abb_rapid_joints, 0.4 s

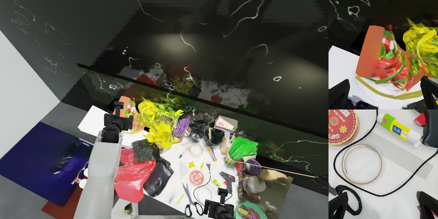R joints 19 -38 46 95 -65 -6 -45, 230 -206 90, 42 -8 -90, -19 -98 0, 90. L joints -5 9 0 -98 0 40 1, 601 285 344, 79 6 -61, -3 -99 -15, 89. Torso joints -380. Base. Camera 160 60 1056, 57 0 -82, 1 -100 0
T_ROB_R: MoveAbsJ [18.9,-38.3,45.8,94.5,-64.5,-6.4,-44.7], vmax, fine, tool0;
T_ROB_R: g_MoveTo 89.6;
T_ROB_L: MoveAbsJ [-5.4,9.1,-0.3,-97.8,-0.3,39.9,1.0], vmax, fine, tool0;
T_ROB_L: g_MoveTo 89.2;
Set_torso [-380.0];
Set_base [0.0,0.0,0.0];

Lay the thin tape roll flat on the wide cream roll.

T_ROB_R: MoveAbsJ [18.8,-38.3,45.8,94.5,-64.5,-6.4,-44.7], vmax, fine, tool0;
T_ROB_R: g_MoveTo 89.5;
Set_base [16.8,-3.2,1.2];
